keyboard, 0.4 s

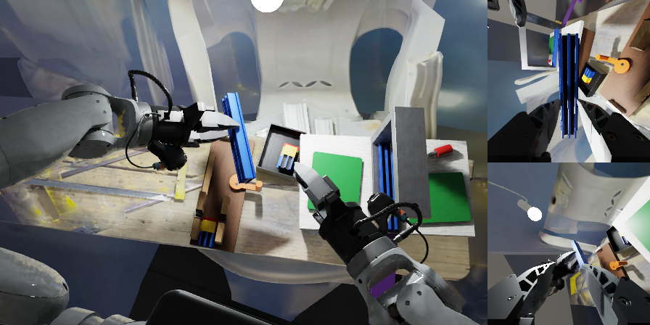R 89 744 199, -51 30 80, 24 95 -20, 46. L -26 832 316, 86 50 14, -48 87 -14, 26. Camera 992, 0 96 29, 100 0 0

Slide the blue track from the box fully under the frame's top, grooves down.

L> d6 r18 w9 k1 q6 l16 x26
